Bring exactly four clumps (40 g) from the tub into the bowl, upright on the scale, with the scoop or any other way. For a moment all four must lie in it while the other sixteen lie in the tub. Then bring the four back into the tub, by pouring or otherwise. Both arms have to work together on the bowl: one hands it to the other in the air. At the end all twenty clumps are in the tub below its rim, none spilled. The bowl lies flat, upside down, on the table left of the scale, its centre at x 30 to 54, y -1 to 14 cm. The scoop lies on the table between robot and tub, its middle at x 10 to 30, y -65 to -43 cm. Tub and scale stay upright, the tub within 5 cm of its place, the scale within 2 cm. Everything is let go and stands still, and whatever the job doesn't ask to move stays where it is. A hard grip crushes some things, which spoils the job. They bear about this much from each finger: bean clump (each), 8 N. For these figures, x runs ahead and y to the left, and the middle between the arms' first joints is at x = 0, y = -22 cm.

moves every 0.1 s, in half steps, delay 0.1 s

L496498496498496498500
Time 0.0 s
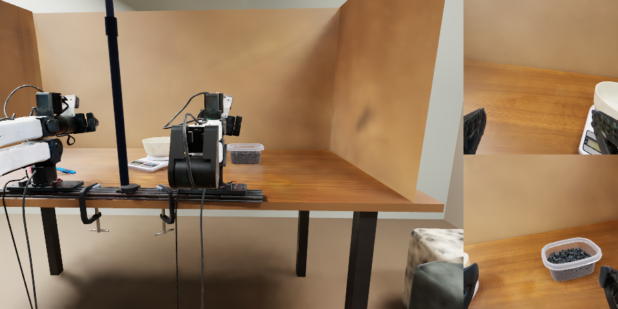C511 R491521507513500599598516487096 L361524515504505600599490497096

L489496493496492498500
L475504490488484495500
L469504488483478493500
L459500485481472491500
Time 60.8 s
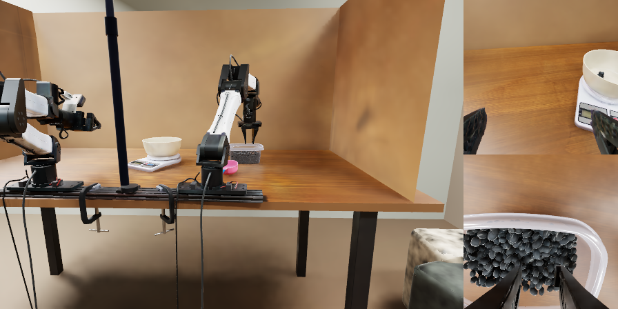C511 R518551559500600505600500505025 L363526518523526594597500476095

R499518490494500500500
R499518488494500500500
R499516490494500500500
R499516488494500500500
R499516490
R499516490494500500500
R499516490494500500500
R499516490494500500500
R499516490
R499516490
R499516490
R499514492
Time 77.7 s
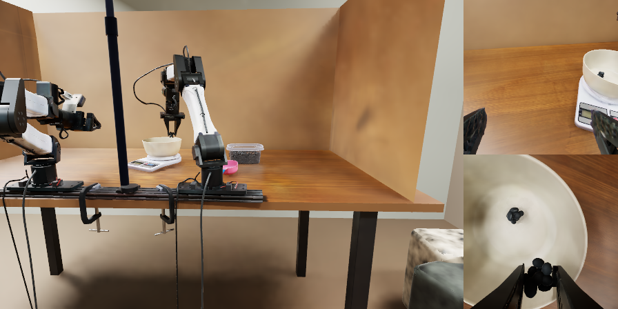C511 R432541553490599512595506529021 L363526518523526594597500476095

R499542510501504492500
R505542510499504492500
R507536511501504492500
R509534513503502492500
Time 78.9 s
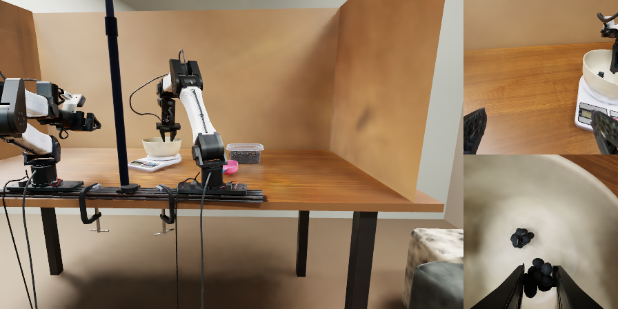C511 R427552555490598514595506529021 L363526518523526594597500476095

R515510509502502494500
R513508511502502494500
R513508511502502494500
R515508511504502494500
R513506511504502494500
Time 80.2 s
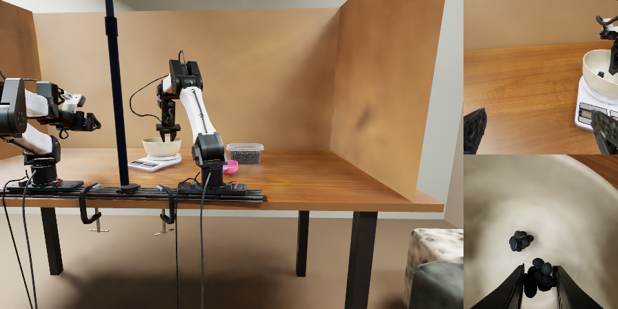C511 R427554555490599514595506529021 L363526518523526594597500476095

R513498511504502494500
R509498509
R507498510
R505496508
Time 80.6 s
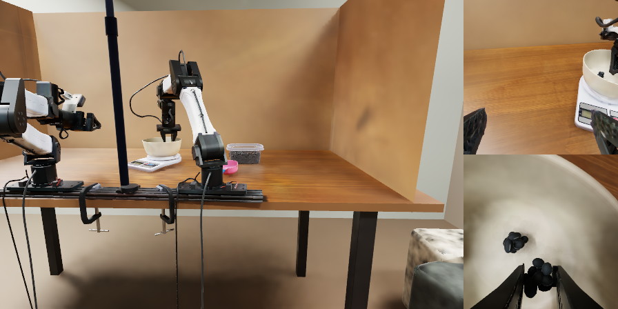C511 R428554556492599515596503529021 L363526518523526594597500476095

R503494508
R503494508
R503494508
R503494508
R503494508
R503494508
R503494508
R503492508
R502492506
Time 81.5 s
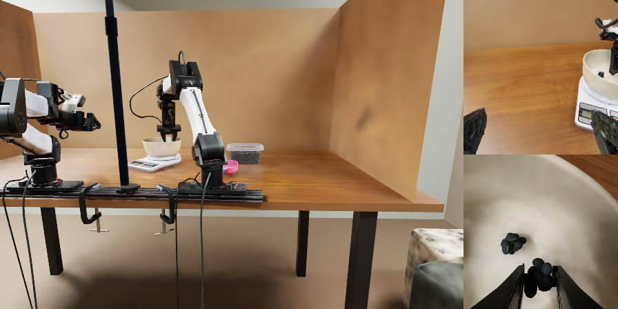C511 R429555556493599515596502529021 L363526518523526594597500476095

R500494504
R500496504
R500496504
R502496504500500500511
R502496502500500500511
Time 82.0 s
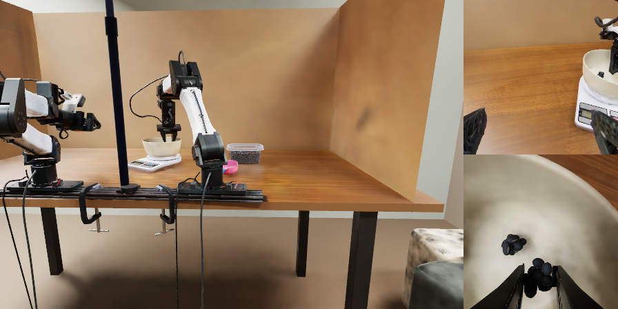C511 R429554556493599515596502529023 L363526518523526594597500476095

R500496502500500502506
R500496502
R500496502
hold
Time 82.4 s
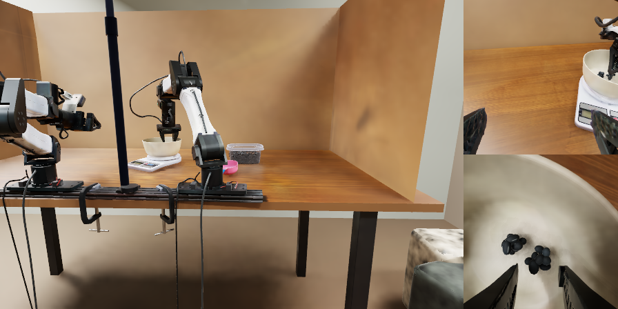C511 R429554556493599515596502529031 L363526518523526594597500476095

R498484504502500502500
R496470506
R502436506
R506410504504502502500
R532394503504504504495
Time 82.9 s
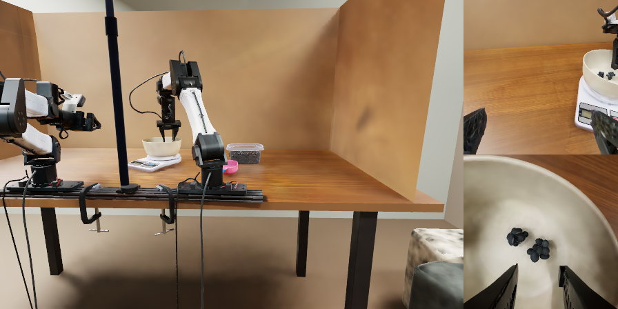C511 R429548556494599514596502529031 L363526518523526594597500476095

R557392506504506506495
R581424508502508504500
R587452509504506504500
R584466501502504502500
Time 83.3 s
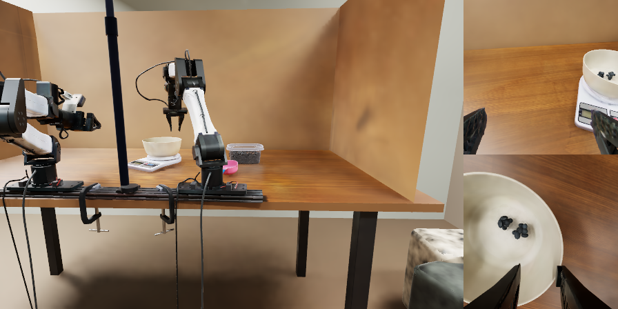C511 R438536557495599513597502523027 L363526518523526594597500476095

R584468491502502502500
R584468491502500504500
R586472493502500504500
R560472493
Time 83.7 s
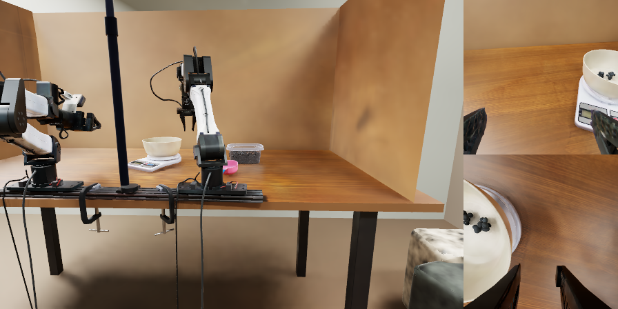C511 R453536557497599511598502518027 L363526518523526594597500476095

R558476491502498502500
R563478489502498502500
R575478488500500502500
R561476489
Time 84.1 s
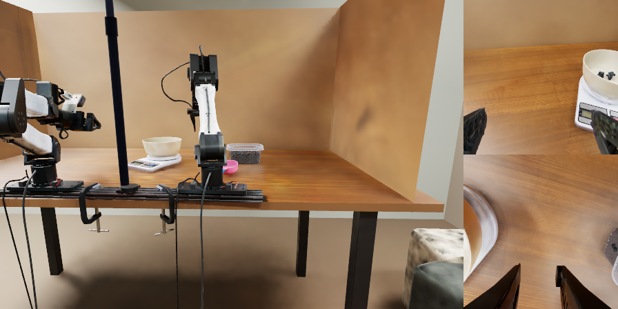C511 R464537558497600508599501516027 L363526518523526594597500476095

R561478491500500502500
R565482491500498502500
R574486496500498502500
R558486497
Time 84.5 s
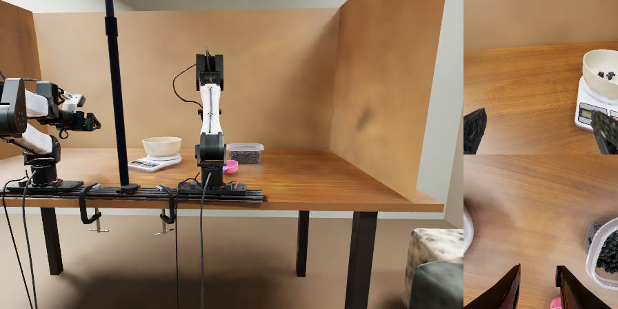C511 R476537558498600507599501513027 L363526518523526594597500476095

R560488499500500500500
R564490499500500500500
R574494502500500498500
R562502501
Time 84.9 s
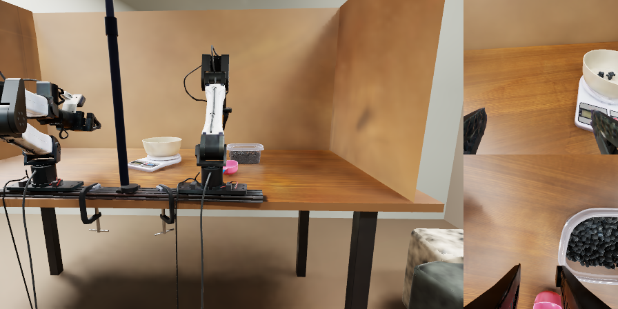C511 R487535558498600507600501510027 L363526518523526594597500476095

R562510501496500498500
R566512501
R574514502498500498500
R578530500496502498500
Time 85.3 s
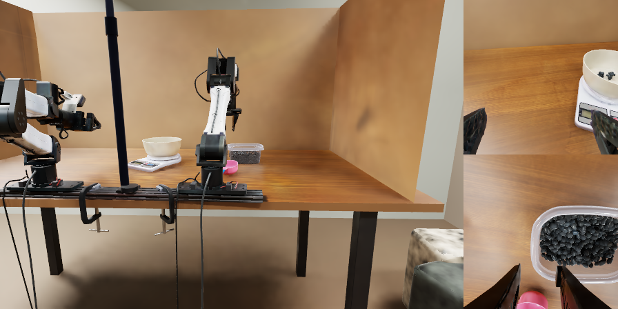C511 R498537558499600506600501507027 L363526518523526594597500476095

R566540497494500498500
R548546496492498499500
R530536498494496500500
R520536498
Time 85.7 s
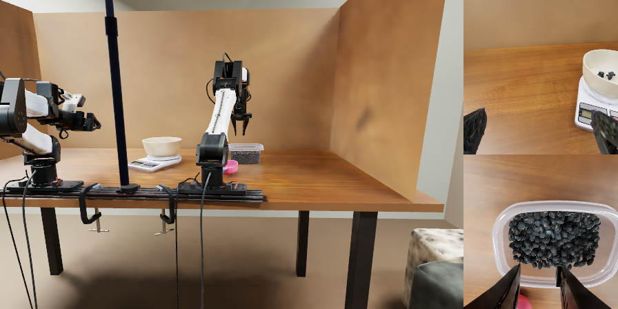C511 R508542557499600502600501504027 L363526518523526594597500476095

R514534501
R512538497
R509538491494496500500
R507536489494496500500
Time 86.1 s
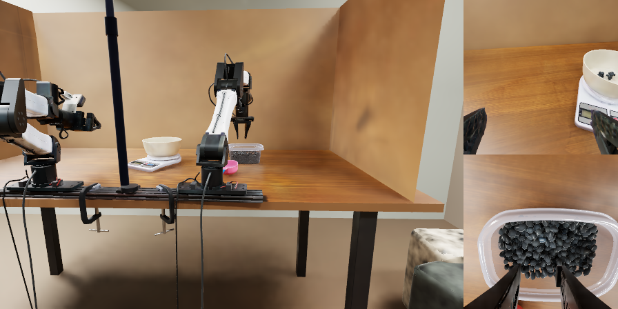C511 R510545559499600503600500504027 L363526518523526594597500476095

R507532489494498500500
R507532489494498500500
R507532489
R507534489494498500500
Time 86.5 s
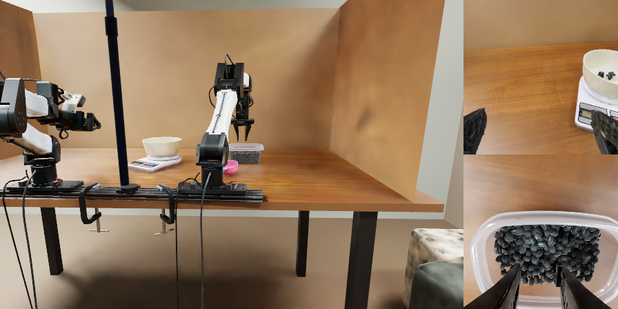C511 R510548559499600503600500505027 L363526518523526594597500476095

R505528488494498500500
R505522490
R505520488
R505518490
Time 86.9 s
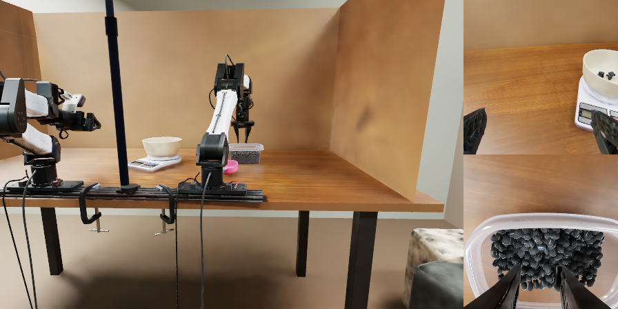C511 R510550559499600503600500505027 L363526518523526594597500476095

R505516490
R505514490
R505514490
R505514490
R505514490
R505514490
R505512492
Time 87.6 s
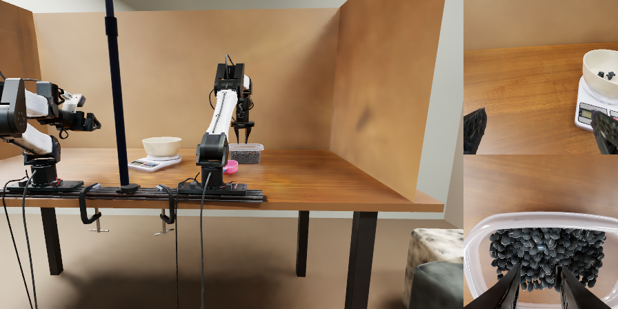C511 R510551558499600502600501505027 L363526518523526594597500476095

R504506496
hold
hold
hold
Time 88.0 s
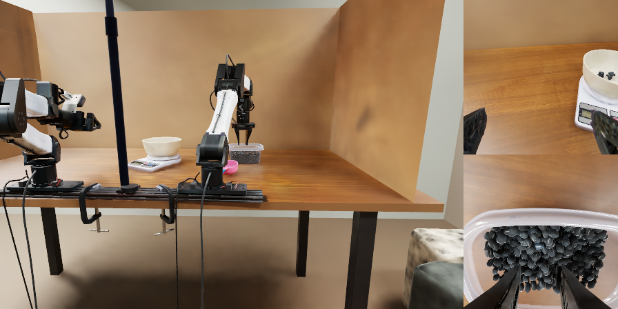C511 R511552558499600501600501506027 L363526518523526594597500476095

R506502500
R512504497
R518504497
R514504497
R512504497
R512506499500500498500
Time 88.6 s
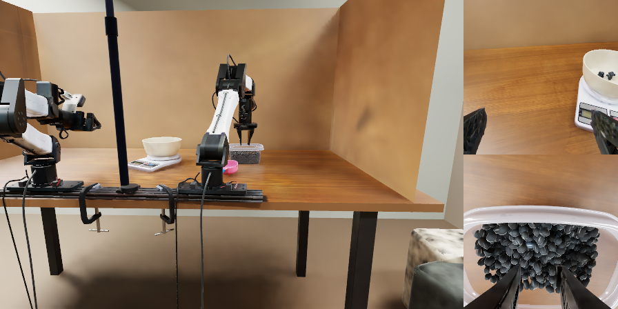C511 R513552557499600501600501505027 L363526518523526594597500476095

R514508499
R518508497
R516508497
R516510497
